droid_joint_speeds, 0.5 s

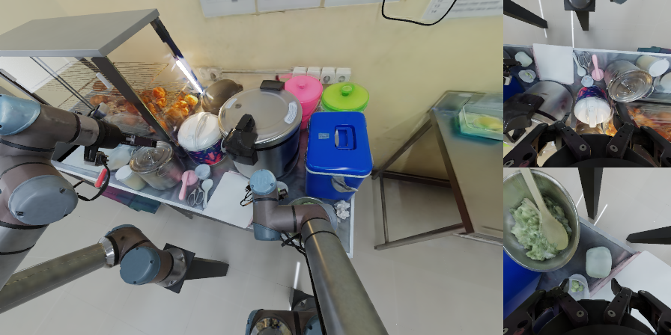R joints 107 -93 131 -137 -93 -14, 375 -73 112, 17 0 -98, -50 86 -9, 87. L joints 73 -127 112 -103 -81 -16, 372 378 432, 50 2 -87, -3 100 0, 88. Camera 122 -164 847, 47 27 -84, 29 -95 -14

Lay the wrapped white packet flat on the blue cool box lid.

[0.03, 0.01, -0.03, 0.08, -0.02, -0.01, 0.00, 0.00, 0.00, 0.00, 0.00, 0.00, 0.00, 0.00]
